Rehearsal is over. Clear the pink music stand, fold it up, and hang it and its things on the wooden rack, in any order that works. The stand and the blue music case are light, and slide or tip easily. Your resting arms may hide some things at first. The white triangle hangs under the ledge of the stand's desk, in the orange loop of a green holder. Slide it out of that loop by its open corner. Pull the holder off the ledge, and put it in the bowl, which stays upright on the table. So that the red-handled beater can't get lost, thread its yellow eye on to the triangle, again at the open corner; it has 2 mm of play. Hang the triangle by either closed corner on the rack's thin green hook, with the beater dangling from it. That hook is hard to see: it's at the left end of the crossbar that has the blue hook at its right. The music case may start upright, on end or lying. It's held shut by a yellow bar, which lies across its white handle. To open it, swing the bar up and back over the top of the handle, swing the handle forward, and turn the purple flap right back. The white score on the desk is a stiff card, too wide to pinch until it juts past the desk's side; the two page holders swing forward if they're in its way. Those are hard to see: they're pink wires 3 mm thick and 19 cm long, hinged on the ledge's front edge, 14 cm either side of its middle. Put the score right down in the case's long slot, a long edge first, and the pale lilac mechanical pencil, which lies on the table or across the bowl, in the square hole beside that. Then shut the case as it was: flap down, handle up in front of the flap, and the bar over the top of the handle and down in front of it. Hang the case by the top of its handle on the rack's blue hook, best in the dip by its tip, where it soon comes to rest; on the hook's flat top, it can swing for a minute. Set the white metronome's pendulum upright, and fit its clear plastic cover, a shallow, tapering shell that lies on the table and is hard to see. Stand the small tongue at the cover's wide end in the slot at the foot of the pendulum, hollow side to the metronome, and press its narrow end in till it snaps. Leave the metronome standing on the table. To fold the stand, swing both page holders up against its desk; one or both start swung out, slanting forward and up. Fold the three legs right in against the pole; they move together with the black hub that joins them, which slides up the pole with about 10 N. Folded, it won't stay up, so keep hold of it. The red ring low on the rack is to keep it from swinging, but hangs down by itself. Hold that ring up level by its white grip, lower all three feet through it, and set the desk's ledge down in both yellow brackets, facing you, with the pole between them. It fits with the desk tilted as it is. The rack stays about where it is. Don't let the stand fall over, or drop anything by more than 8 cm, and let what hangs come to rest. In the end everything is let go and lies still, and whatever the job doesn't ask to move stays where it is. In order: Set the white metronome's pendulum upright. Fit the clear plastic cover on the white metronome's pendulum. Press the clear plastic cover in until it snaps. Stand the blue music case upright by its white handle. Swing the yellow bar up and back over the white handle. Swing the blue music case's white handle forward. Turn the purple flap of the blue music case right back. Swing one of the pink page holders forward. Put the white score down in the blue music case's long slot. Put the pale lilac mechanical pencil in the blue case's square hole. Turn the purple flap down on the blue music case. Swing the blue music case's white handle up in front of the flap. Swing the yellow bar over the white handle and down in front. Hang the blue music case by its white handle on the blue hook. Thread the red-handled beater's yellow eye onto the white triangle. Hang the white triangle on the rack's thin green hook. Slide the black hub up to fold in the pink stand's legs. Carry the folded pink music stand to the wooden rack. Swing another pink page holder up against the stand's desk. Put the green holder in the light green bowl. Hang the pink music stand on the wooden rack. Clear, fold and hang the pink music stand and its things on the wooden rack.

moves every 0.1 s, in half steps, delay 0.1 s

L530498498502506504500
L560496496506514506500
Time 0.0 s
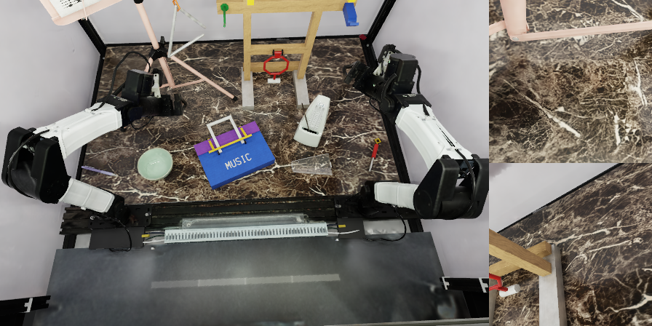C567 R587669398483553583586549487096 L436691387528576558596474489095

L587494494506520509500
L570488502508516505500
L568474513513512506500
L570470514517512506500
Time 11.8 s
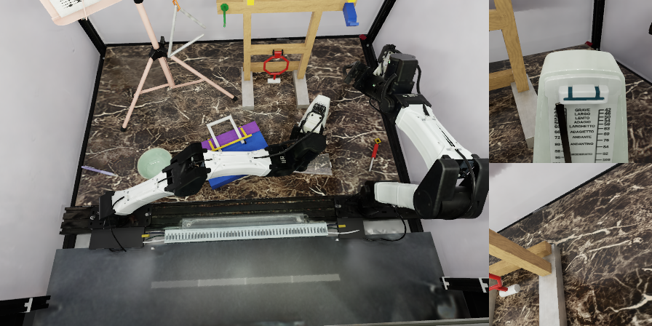C567 R587669398483553583586549487096 L555682368539518590592498461016

L500500500500500500495
L500498500500500500495
L500500500500500500495
L500500500500500500495
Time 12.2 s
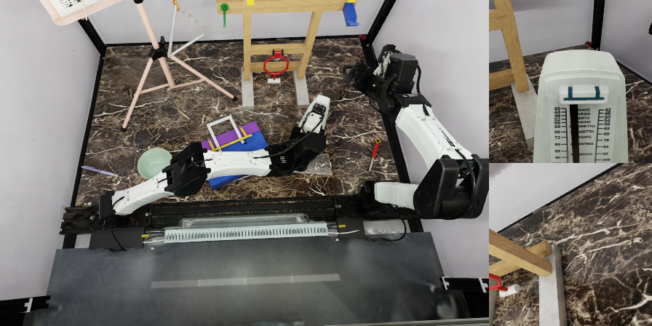C567 R587669398483553583586549487096 L555682368539518590592498461006

hold
hold
hold
L500498500500500500507
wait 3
L500498500500500500526
L500500500500500500526
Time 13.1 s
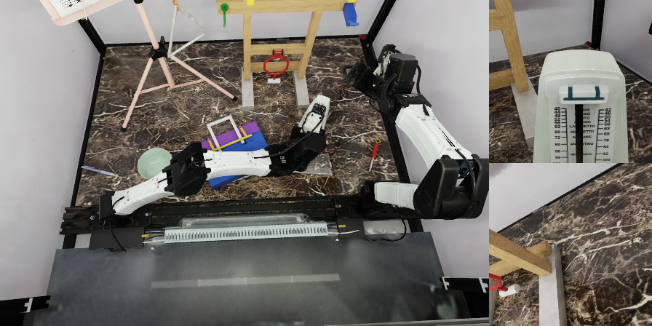C567 R587669398483553583586549487096 L555682368539518590592498461008

L500500500500500500519
hold
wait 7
L490494475
L480488449
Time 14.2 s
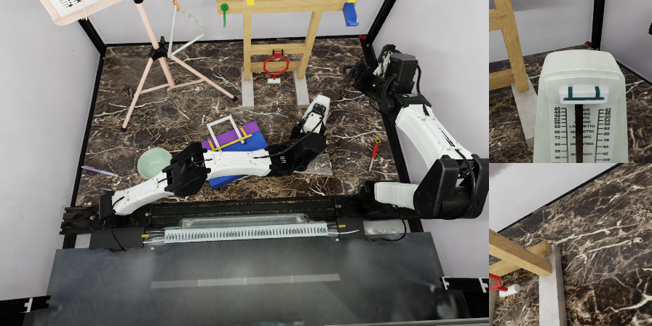C567 R587669398483553583586549487096 L555682368539518590592499461030

L472488432498506511500
L472464425497510512500
L478444443495516516509
L478446464490518522509
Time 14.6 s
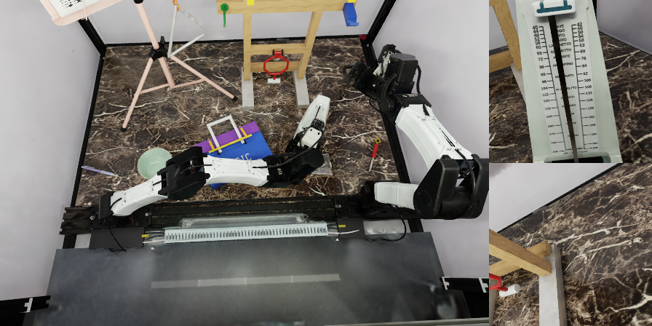C567 R587669398483553583586549487096 L552688357540524588590508457031

L479468477488524530511
L476498485484528540506
L474518485482532543509
L473522487481534545505
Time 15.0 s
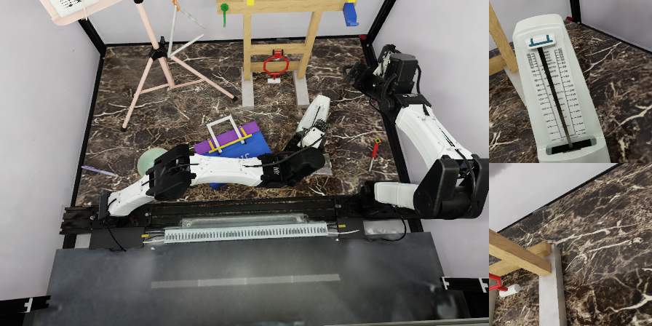C567 R587669398483553583586549487096 L551682351546533582584514447044

L469516489479536544508
L467508488478538541506
L465504484478540538509
L464504479476542537506
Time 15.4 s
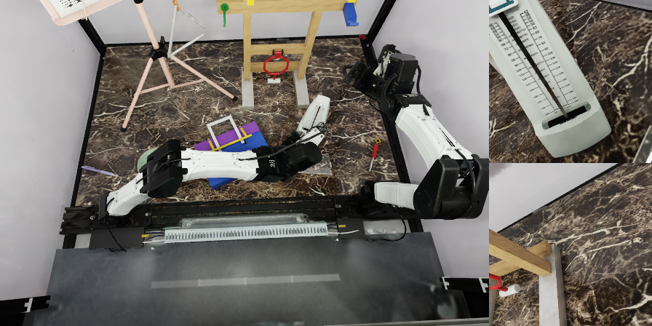C567 R587669398483553583586549487096 L548686349550549571571524434054

L461506475476544534509
L458510473474546533506
L455510471473546530509
L451506469472546529506
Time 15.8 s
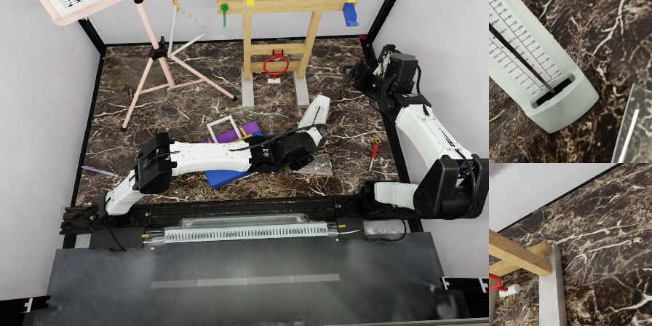C567 R587669398483553583586549487096 L544687346553564555554525419065

L451504466471548526508
L448502462470548524505
L449502460470546521500
L450500463472542518500
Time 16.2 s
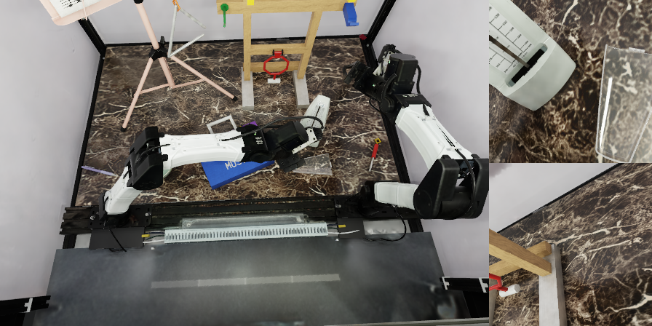C567 R587669398483553583586549487096 L539689343553577536535519408073

L456498465474538514500
L460496470476532511500
L465494473480528509500
L467490477482524505500
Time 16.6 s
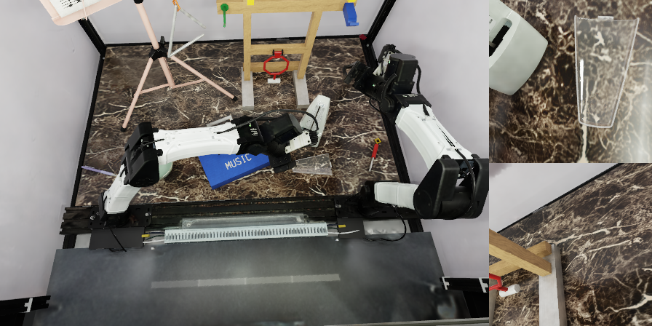C567 R587669398483553583586549487096 L534691339551583520519511403073

L468486479483522504500
L470484480484522502500
L473484483484518502500
L477484488487514501500
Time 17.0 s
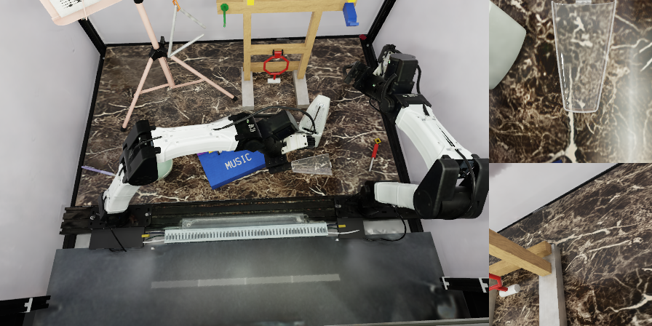C567 R587669398483553583586549487096 L532692337550586510511506401073

L480486490490510501500
L485482493494508498500
L488482497495506497500
L488480497495506497500
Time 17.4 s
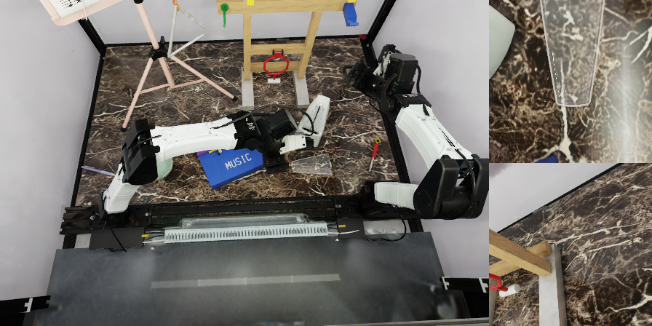C567 R587669398483553583586549487096 L531692336550587507508503400073

L488482497495504497500
L490480501
L493486500
L497496498
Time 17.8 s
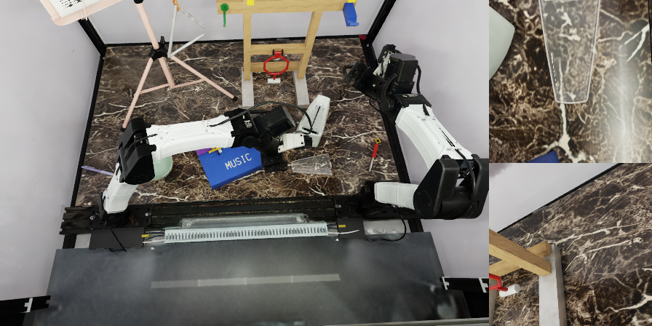C567 R587669398483553583586549487096 L530690336551586505507501400073

L498506496
L498512496
L499510497
L500508500
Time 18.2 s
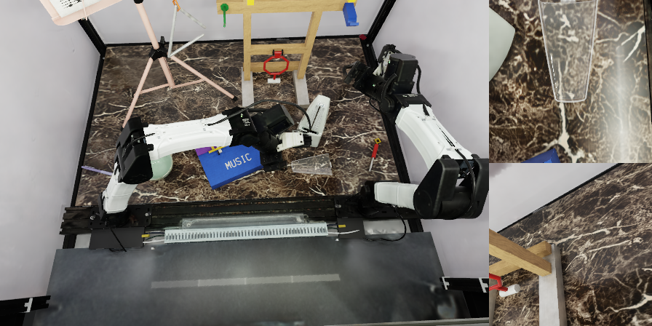C567 R587669398483553583586549487096 L529689336551586504506501400074

L503506499
L503504499
L503504499
L502504501
L502504501
L503504499
L502504501
L502504501
L502504501
L502504501
hold
L502504501
L511518502
L521534501
L529546502
L537550505
L542542508
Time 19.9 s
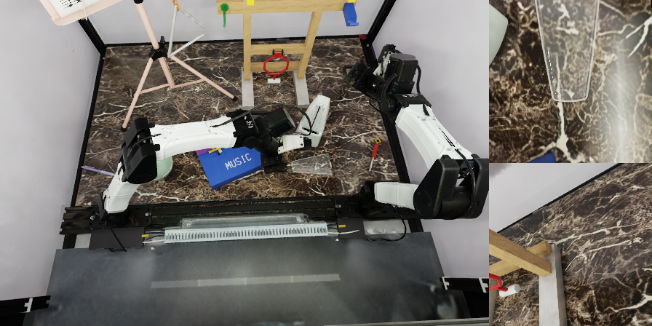C567 R587669398483553583586549487096 L530695336549587503506500400074

L545534508503498492500
L548530507504498491500
L549532505504498491500
L549534505503498492500
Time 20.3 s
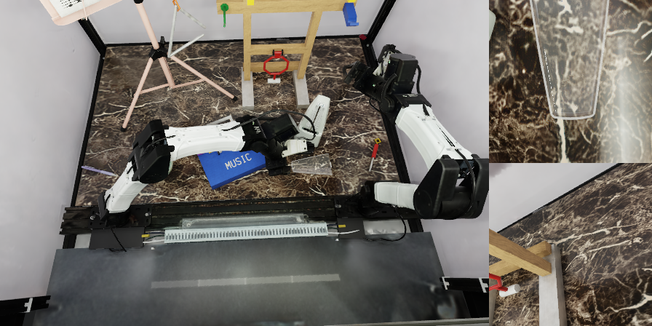C567 R587669398483553583586549487096 L534703337548588503506500400074

L549536505503498492500
L544532505503496492500
L540528504502496494500
L536520504502496494500
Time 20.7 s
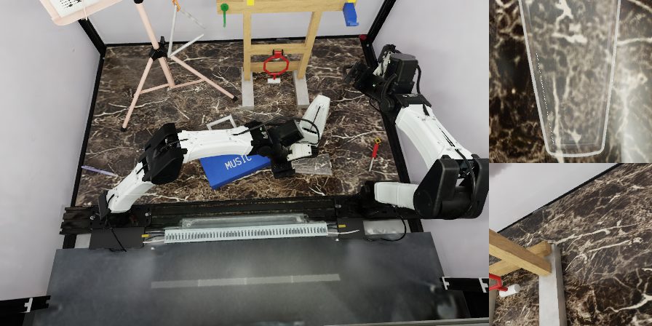C567 R587669398483553583586549487096 L539710337548588503505500400074

L530506505503496492500
L524506504502496494500
L522504502502496494500
L525508502502496494500
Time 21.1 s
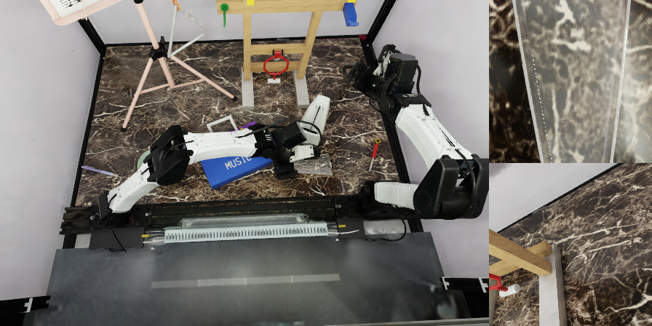C567 R587669398483553583586549487096 L541713337549587503506501400074

L525514502502496494500
L523514501500496496500
L522510502502496494500
L522502502502496494500
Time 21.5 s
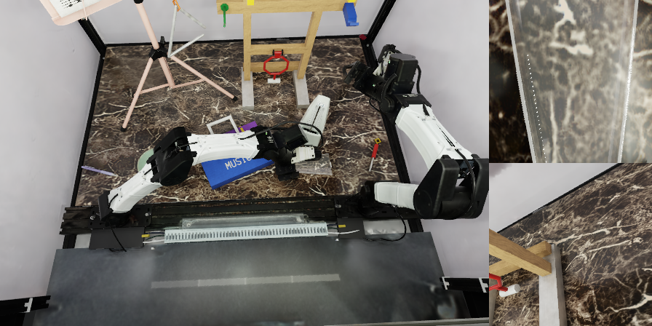C567 R587669398483553583586549487096 L543715337549587504506501400074

L516502501500498496500
L514502500
L512502500
L510502499499498497460
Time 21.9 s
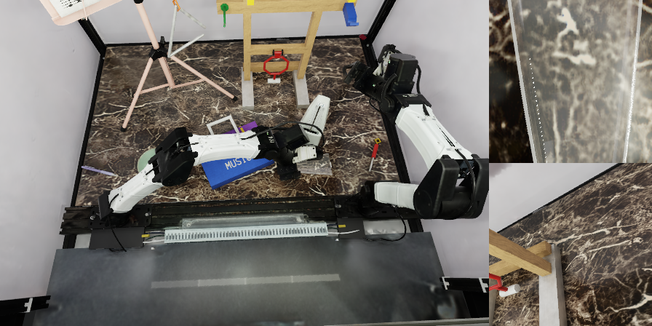C567 R587669398483553583586549487096 L544715338550587504506501400074

L508502498499498497460
L508502498499498497460
L506502499499498497460
L504500500501498498460
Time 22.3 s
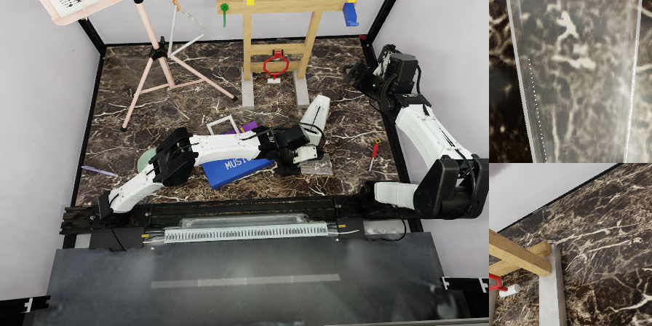C567 R587669398483553583586549487096 L544715338550586504506501400046

L502500501501498498460
hold
hold
hold
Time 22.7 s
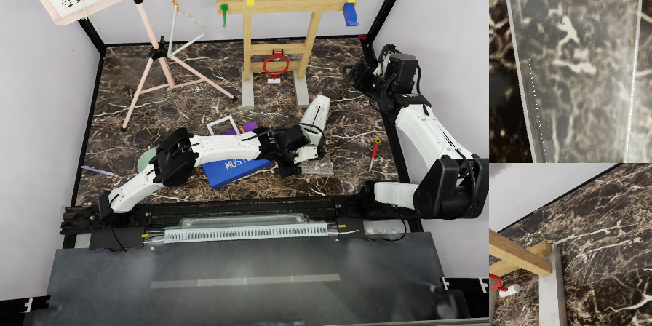C567 R587669398483553583586549487096 L545715338551586505507501400046

hold
L496504500
L497502498
L497502498
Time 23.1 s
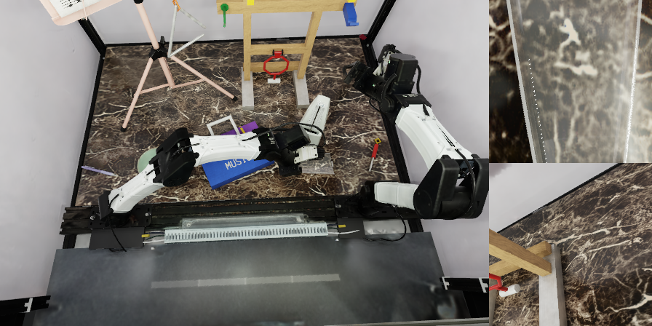C567 R587669398483553583586549487096 L545715338552586505507501400046

L494502498
L494502498
L494502498
L492502497
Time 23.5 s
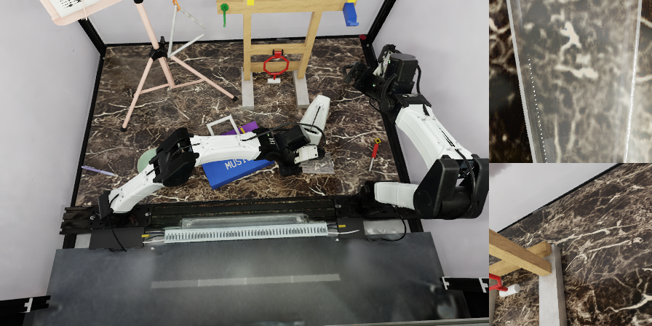C567 R587669398483553583586549487096 L546715338552585505508502400046

L492502497
L492474497
L492448497
L489420498
L491390496500502500490
L503390499503502492490
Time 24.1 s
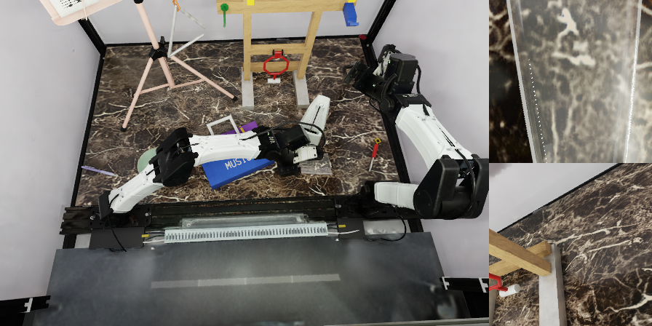C567 R587669398483553583586549487096 L543714337548588504508501400046

L502374501502502482490
L498358503503500473490
L495340504502500468490
L502360504502500468490
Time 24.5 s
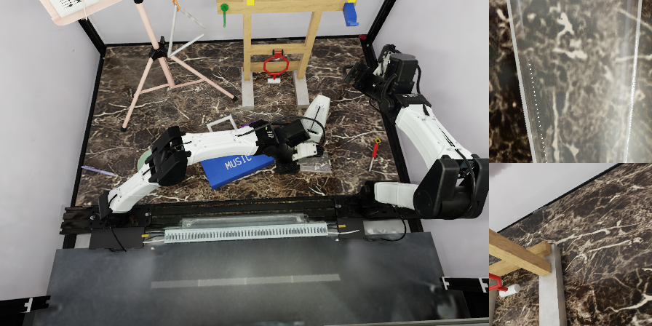C567 R587669398483553583586549487096 L540706336547588504508500400046

L508358505499496464490
L504370512496488462490
L496372514492484461490
L493356519488478456490
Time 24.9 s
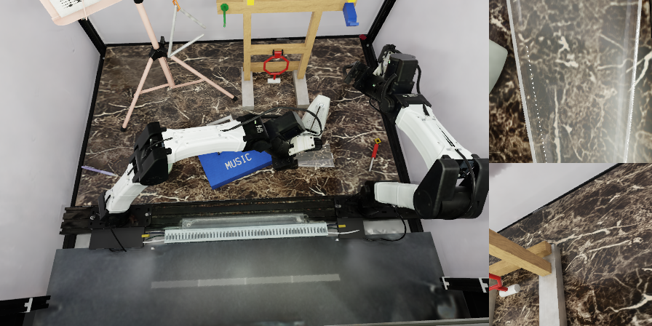C567 R587669398483553583586549487096 L538693335554584504509499400046

L497338527488472449490
L505358525490478456490
L509380523494482461490
L508386522490480460490
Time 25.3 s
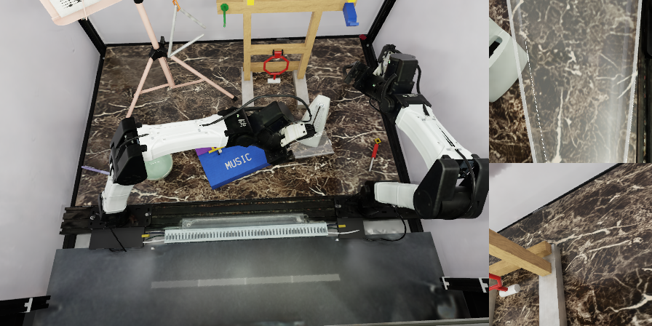C567 R587669398483553583586549487096 L534680336563577507520493402046

L494384520484474459490
L494392520486478462490
L494366525486476455490
L495352526485474450490
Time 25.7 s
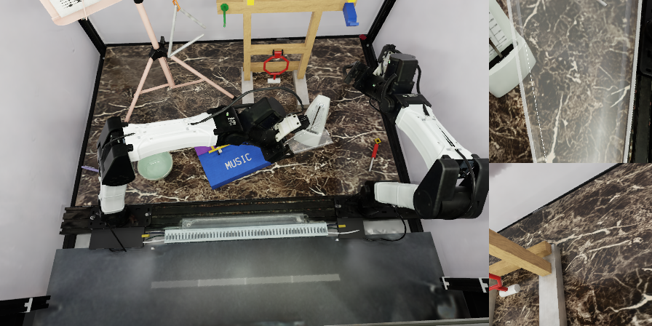C567 R587669398483553583586549487096 L531674337568572510530485406046

L486354525480470446490
L482350524476468444490
R467474500513494501500 L480346523476468442490
R435446498528486504500 L480344523477470440490
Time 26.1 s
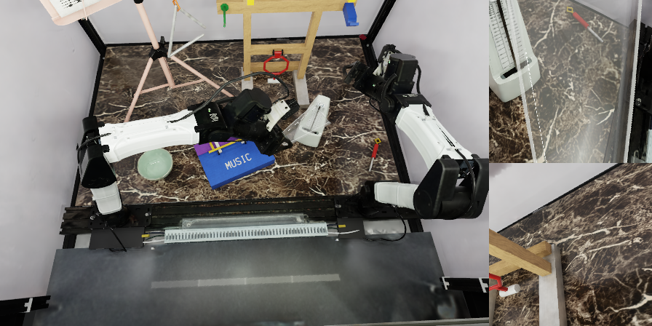C567 R587669398483553583586549487096 L527662339577563514540471413046

R410420496541482507500 L479348522475470439490
R396404492549480513500 L476350523475472439490
R402396489550482518500 L471350522476474437490
R408398488550486523500 L469348523476474437490
